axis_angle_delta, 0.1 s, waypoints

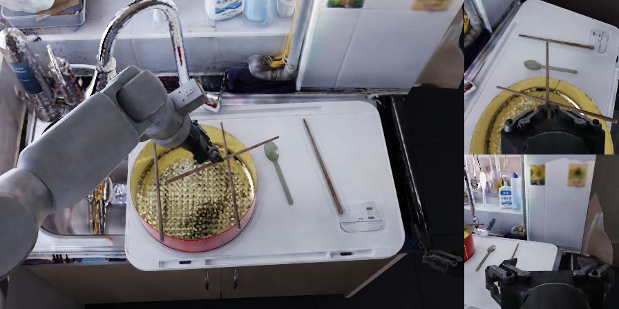R 421 -348 160, 93 24 -27, 25 -97 2, 102. L 579 64 135, 9 -44 -89, -93 -36 9, 6. Camera 95 64 1095, 46 -2 -89, -5 -100 0

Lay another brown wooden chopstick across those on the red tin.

left position: -0.2 6.0 -0.5; rotation: 0.14 -0.09 -0.99 15.2; gripper: 0.0
